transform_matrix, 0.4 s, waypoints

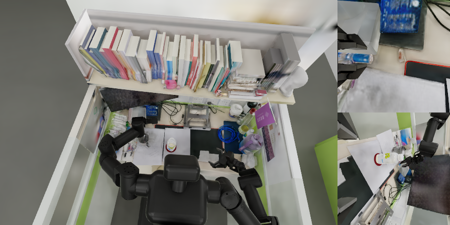R 274 -235 201, 45 79 -42, 87 -50 0, 106. L 530 297 50, 35 6 -94, -92 -16 -35, 30. Camera -101 50 1435, 48 3 -88, 9 -100 2
right matrix: 0.210 0.867 0.451 0.274 0.363 -0.498 0.788 -0.235 0.908 -0.001 -0.419 0.201; gripper: 0.106
left matrix: 0.174 -0.920 0.350 0.530 -0.985 -0.164 0.058 0.297 0.004 -0.355 -0.935 0.050; gripper: 0.030

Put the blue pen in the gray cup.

right matrix: 0.210 0.867 0.452 0.274 0.364 -0.498 0.787 -0.235 0.908 -0.001 -0.420 0.201
left matrix: 0.121 -0.932 0.341 0.535 -0.993 -0.115 0.038 0.306 0.003 -0.343 -0.939 0.017
